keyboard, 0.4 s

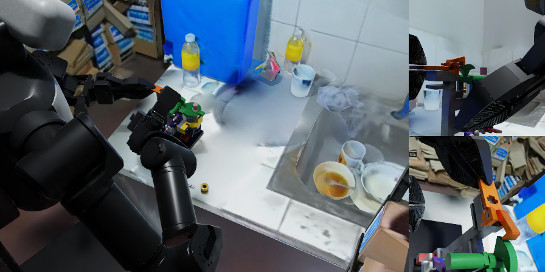R -173 940 886, -13 59 80, 80 53 -26, 0. L -155 884 950, 100 -1 -1, 1 100 0, 5. Camera 1068, 0 76 65, 100 0 0

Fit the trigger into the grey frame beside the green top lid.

L> z13
